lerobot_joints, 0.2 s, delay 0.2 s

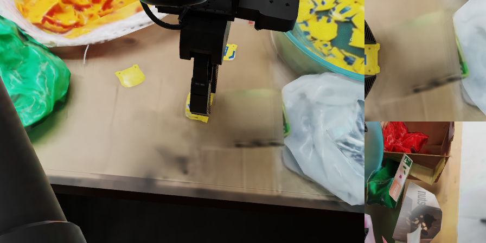R joints 3 -10 -34 -149 -7 66 43, 486 -338 286, 94 26 -24, 27 -96 1, 108. L joints 76 152 55 -92 41 35 -49, 463 104 38, -3 -8 -100, -97 25 1, 39. Camera -10 199 702, 54 -7 -84, -4 -100 6
{"right_j1.pos": 3.3, "right_j2.pos": -9.9, "right_j3.pos": -33.9, "right_j4.pos": -148.9, "right_j5.pos": -7.4, "right_j6.pos": 65.7, "right_j7.pos": 42.7, "right_grip.pos": 100, "left_j1.pos": 75.8, "left_j2.pos": 152.2, "left_j3.pos": 55.0, "left_j4.pos": -92.2, "left_j5.pos": 41.3, "left_j6.pos": 35.3, "left_j7.pos": -48.8, "left_grip.pos": 37}

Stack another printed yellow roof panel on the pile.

{"right_j1.pos": 3.3, "right_j2.pos": -9.9, "right_j3.pos": -33.9, "right_j4.pos": -148.9, "right_j5.pos": -7.4, "right_j6.pos": 65.7, "right_j7.pos": 42.7, "right_grip.pos": 100, "left_j1.pos": 76.0, "left_j2.pos": 152.3, "left_j3.pos": 55.0, "left_j4.pos": -91.9, "left_j5.pos": 41.2, "left_j6.pos": 35.2, "left_j7.pos": -48.6, "left_grip.pos": 49}
